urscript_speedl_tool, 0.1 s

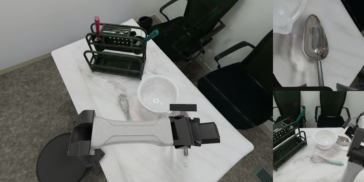R 207 572 56, 38 88 27, 92 -36 -14, 62. Camera 724, 0 90 44, 100 0 0

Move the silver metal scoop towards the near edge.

speedl(in_tool([-0.031, 0.028, 0.020, 0.00, -0.05, -0.11]), a=5)
rq_move(40)
